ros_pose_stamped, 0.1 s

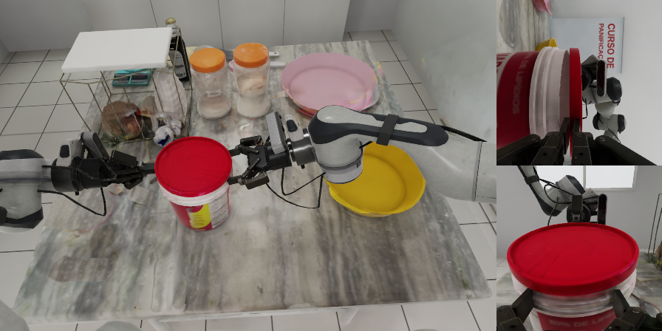R 540 107 178, -11 96 -25, 99 12 0, 88. L 512 290 211, 9 -100 1, 0 1 100, 8. Camera -7 7 861, 63 5 -78, 3 -100 -4
right_pose: {position: {x: 0.5396, y: 0.1067, z: 0.1785}, orientation: {x: -0.526, y: -0.590, z: -0.405, w: 0.458}}
right_gripper: {position: 0.0878}
left_pose: {position: {x: 0.5120, y: 0.2897, z: 0.2114}, orientation: {x: 0.702, y: 0.034, z: 0.033, w: 0.710}}
left_gripper: {position: 0.0076}

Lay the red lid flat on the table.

left_pose: {position: {x: 0.5147, y: 0.2884, z: 0.2220}, orientation: {x: 0.705, y: 0.047, z: 0.045, w: 0.707}}
left_gripper: {position: 0.0000}
